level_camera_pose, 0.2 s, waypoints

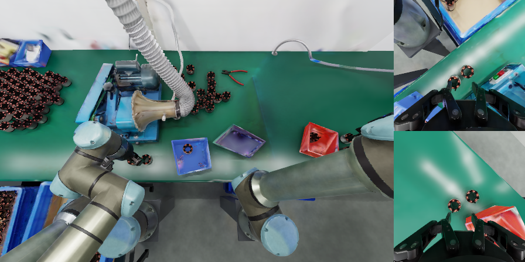R 743 694 220, 0 100 0, -76 0 -65, 58. L -271 694 118, 0 100 0, -79 0 62, 58. Camera 788, 0 95 32, 100 0 0
R686673305500600500424500435058 L432673279500600500421500562058

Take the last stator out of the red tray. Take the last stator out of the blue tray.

R684673305499600500426500433058 L436673280500600500420500559058
